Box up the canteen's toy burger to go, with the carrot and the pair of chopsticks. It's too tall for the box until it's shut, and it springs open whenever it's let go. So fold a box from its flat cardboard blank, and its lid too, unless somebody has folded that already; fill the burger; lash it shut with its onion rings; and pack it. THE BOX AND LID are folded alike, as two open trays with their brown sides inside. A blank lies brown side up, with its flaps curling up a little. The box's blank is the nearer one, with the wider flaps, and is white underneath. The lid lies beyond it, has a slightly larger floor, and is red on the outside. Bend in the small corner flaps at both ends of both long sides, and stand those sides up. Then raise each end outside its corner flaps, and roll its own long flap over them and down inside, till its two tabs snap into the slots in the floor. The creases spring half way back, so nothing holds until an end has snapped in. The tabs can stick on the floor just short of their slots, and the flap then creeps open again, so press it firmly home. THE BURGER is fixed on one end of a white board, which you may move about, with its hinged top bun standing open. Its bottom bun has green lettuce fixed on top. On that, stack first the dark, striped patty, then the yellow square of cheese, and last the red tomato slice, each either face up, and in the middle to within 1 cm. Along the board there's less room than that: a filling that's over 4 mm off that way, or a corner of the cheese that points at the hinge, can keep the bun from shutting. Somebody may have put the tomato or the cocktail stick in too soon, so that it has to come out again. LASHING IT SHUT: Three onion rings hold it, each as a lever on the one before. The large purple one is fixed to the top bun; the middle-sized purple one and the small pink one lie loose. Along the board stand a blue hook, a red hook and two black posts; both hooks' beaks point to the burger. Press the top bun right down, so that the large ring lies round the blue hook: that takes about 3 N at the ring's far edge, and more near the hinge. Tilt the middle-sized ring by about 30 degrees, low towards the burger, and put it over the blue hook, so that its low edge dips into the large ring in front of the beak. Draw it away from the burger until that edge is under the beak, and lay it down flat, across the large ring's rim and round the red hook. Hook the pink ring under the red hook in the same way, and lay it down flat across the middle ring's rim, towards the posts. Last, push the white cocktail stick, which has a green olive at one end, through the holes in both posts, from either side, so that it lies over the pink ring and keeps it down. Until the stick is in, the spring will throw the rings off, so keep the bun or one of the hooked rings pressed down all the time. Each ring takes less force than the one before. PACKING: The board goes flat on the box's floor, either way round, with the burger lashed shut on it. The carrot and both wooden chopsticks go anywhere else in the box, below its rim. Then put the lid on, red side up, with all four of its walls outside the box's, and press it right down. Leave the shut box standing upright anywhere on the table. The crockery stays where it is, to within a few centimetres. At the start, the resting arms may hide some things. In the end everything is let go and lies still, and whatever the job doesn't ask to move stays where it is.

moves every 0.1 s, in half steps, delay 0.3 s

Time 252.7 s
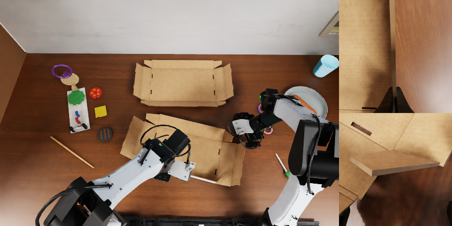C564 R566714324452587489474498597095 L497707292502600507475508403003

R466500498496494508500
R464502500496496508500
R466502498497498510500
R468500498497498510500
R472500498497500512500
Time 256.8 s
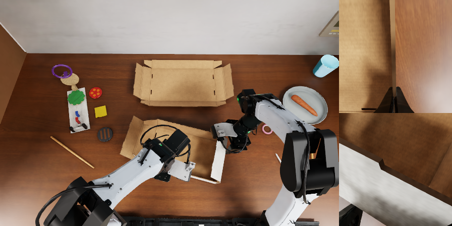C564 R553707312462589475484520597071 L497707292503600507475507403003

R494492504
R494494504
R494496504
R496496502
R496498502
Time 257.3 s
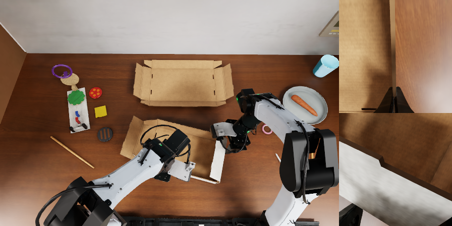C564 R553706312464590475485521597071 L497707292503600507475507403003

R496498502
R496498502
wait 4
R498494500490504497500
R496490502481510491500
R494488504477516485494
R496490504475518481494
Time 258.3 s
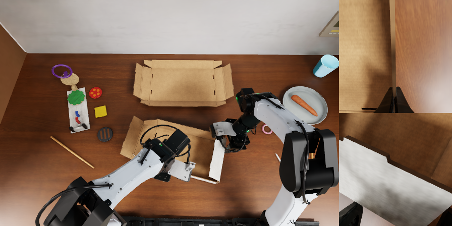C564 R553706313463589475485521597071 L497707292503600507475507403003

R500496500483514483500
R502504500491508488500
R508506496495504490500
R510508493496502492500
R510508493498500492500
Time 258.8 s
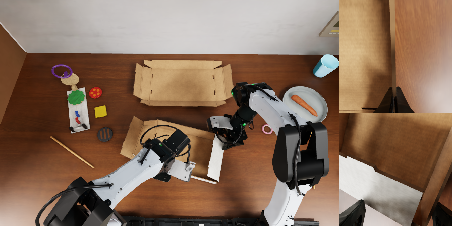C564 R551702314466588466494534594065 L497707292503600507475507403003

R510508493498500494500
R510508493498498494500
R510508493498498494500
R510508493498498494500
R508506496
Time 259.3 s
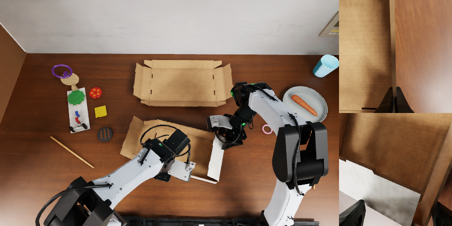C564 R550702314466588466496535594065 L497707292503600507475507403003

R508506496
R508506496
R508506496
R506506496
R504504496
R502504498
R502504498
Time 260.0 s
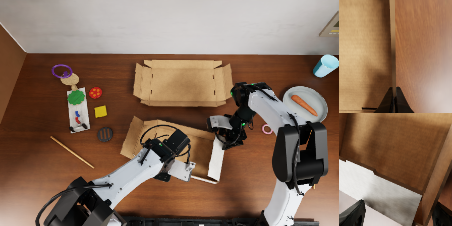C564 R551702314467588465497536593065 L497707292503600507475507403003

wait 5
R494502500498512496500
R488500501495526490500
R488500501495528490500
R482496501495532488500
R478492503495536488500
R478490503497532490500
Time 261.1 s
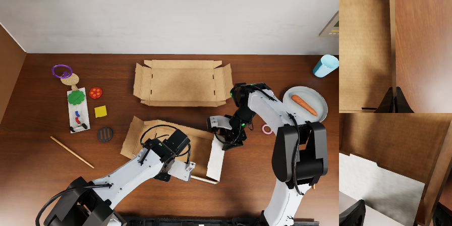C564 R551703313469588465503538592065 L497707292503600507475507403003

R478490505502524496500
R478488505504514502500
R476488505504508506500
R476488505506506508500
R474488505506504508500
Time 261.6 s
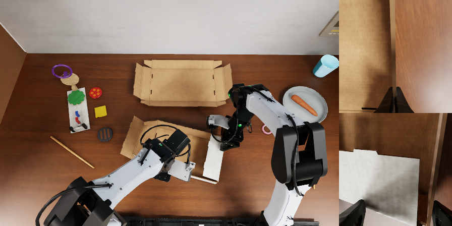C564 R551704312472589465522541588065 L497707292503600507475507403003

R474488505506504508500
R474488505506504508500
R474488505506502508500
R474488505507502510500
R474488505507502510500
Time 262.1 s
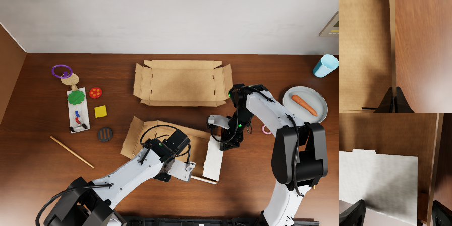C564 R551704312472590466524541588065 L497707292503600507475507403003

R474488505507502510500
R474488505507502510500
R474488507507502510500
R470492508502504504500
R469498512500506502500
R465502514498508498500
R461506516496510496500
R457508518494512498500
R457510518496512500500
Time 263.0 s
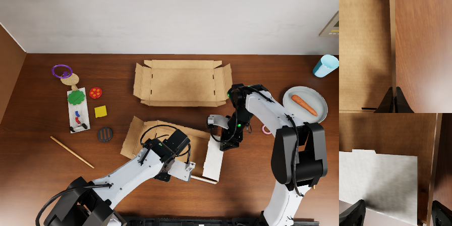C564 R551704312474590465526541587065 L497707292503600507475507403003

R457508518498510506500
R457508518503508510500
R455508521503508512500
R455506519505506512500
R455506521505506512500
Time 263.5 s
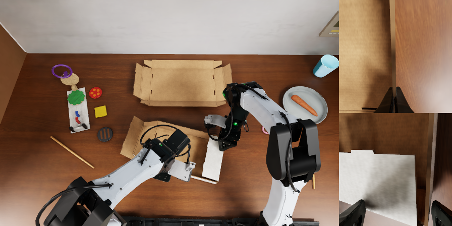C564 R552704312481590461532544584065 L497707292503600507475507403003

R455506521505506514500
R455506521505506514500
R455506519505506514500
R455506519505506514500
R455506521505506514500
R455506519505506514500
R455506521505506514500
R455506519505506514500
R500500500500500500500
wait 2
R496502504
R492496506507498512500
R490490509513494521500
R486486507516494527500
R480482509518494531500
R476482509515498525500
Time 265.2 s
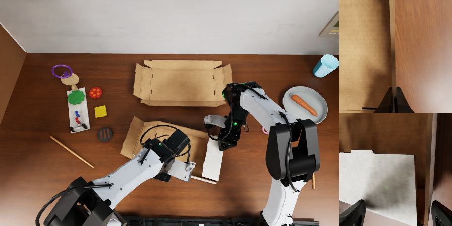C564 R552704312481590461532544584065 L497707292503600507475507403003

R473484512515502521500
R471484512513504517500
R471484512509504518500
R471486512509504516500
R471486512509504516500
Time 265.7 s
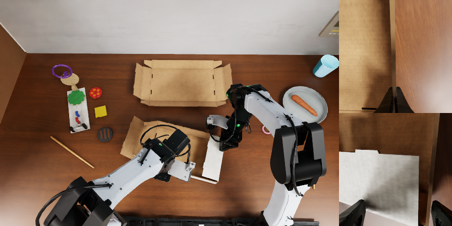C564 R551704312474590465526541587065 L497707292503600507475507403003

R471484512507504516500
R471486512507504516500
R471486512507504516500
R471486512507504516500
R471486512507504516500
R471486512507504516500
R471486512507504516500
R471486512507504516500
R471486512507504516500
R471486512507504516500
R476486509507496516500
R482484509505490516500
R488484509505486514500
R495486510505482512500
R497486510505484510500
R495486512505490510500
R495486512504494508500
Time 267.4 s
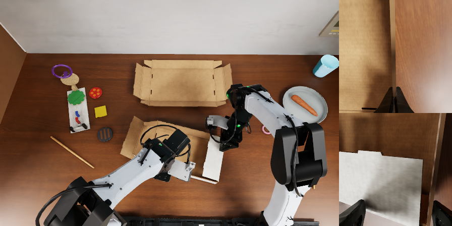C564 R551704312474590465522541589065 L497707292503600507475507403003

R495486512504496508500
R495486512504498508500
R493486514504498508500
R493486512506500508500
R493488512506500508500
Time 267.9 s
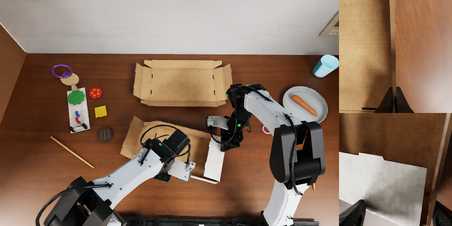C564 R551704312475590463517541589065 L497707292503600507475507403003

R493488512506502506500
R493488512504502506500
R495490510504504504500
R498492508
R500496504
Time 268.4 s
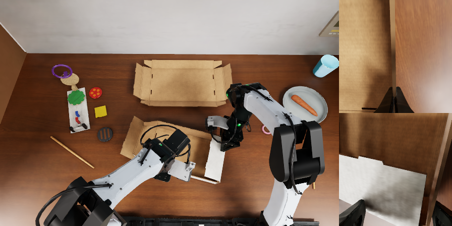C564 R551703312473589463514541590065 L497707292503600507475507403003

R500496502
R500496502
R500496502
R500496502
R500496502
R500496500
R500496500
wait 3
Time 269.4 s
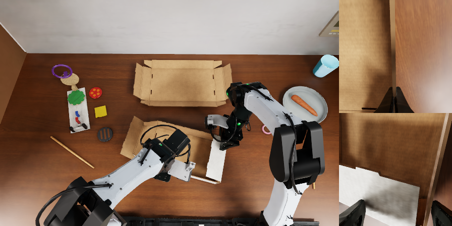C564 R550702313472589464515541590065 L497707292503600507475507403003

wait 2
R496500498500506500500
R490500499502514500500
R484502499502520500500
R487504491496520500500
R491508484492514500500
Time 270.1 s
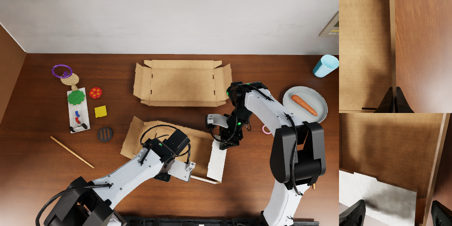C564 R549702314471590467517538591065 L497707292503600507475507403003

R493510484492506500500
R495508484492502500500
R495508484494500500500
R495508486
R497508486
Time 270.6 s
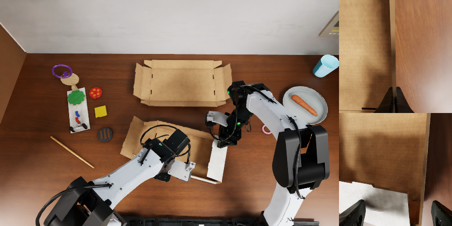C564 R548701315468590471524537589065 L497707292503600507475507403003

R497506490
R498504492
R498504496
hold
hold
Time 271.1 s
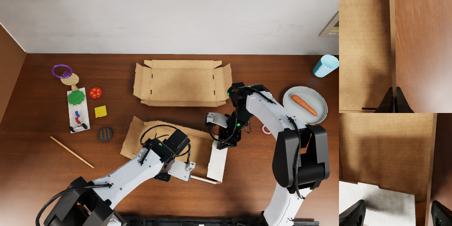C564 R548702314468589469525539588065 L497707292503600507475507403003

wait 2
R498506502496502494500
R494510504493504490500
R491516511491508488500
R489518513489508489500
R489520515487510487500
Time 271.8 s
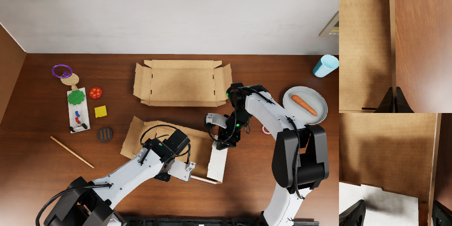C564 R547702313469590469525539588065 L497707292503600507475507403003

R493520514487510487500
R495516514491508488500
R501512512496504492500
R503508512498502494500
R503508512
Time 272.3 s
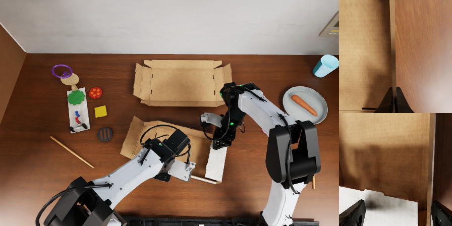C564 R545704314472589465531543585065 L497707292503600507475507403003

R503508512
R503508512
R505506510
R504504508
R504502506
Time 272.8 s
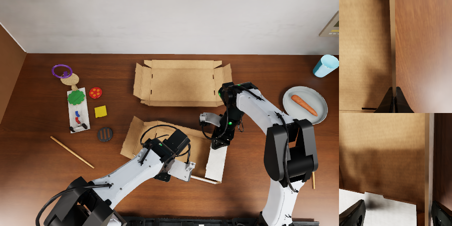C564 R545705314473589464533544584065 L497707292503600507475507403003

R504502504
R504502502
R504502502
hold
R504510502500498494505
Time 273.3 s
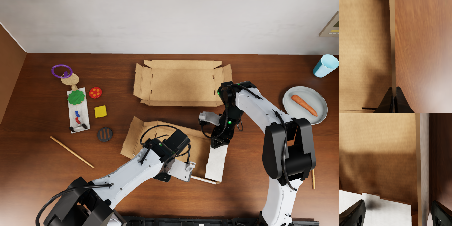C564 R545705315474589464533544584065 L497707292503600507475507403003

R504516502499498490505
R504520502499496488500
R502514500499498490500
R502514502499496490500
R504516502499496490500
R504520502499496488500
R506520502499496488500
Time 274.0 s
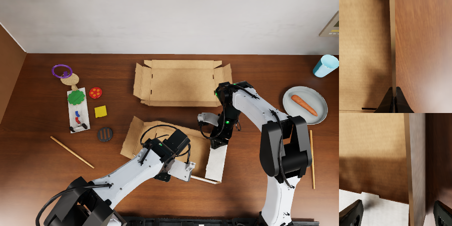C564 R545707315479590463534542584069 L497707292503600507475507403003

R506514502500498492500
R504508500 L496502500
R504504500 L496502500
R504504500 L496502500
R502504500 L496502502
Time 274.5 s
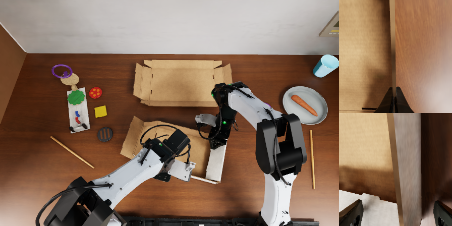C564 R545710316484591462535541584069 L497707292503600507475507403003

R502504500
R502504500
L496502500
R502502498
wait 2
L496502500
L496502500
R510500499510510491510 L496502500
R518500501519522485510
R524492495525532479512 L496502500
R530484492527538476508 L496502500
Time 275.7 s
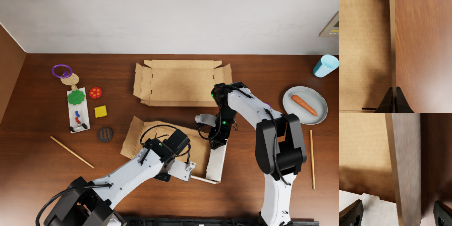C564 R546711317486592463536539585074 L497707292503600507475507403003

R529480486519544479500 L496502500
R527480480513548481500 L496502500
R525482479511552483500 L496502500
R525482475509554485500 L496500500
R522482473509556487500 L496502500
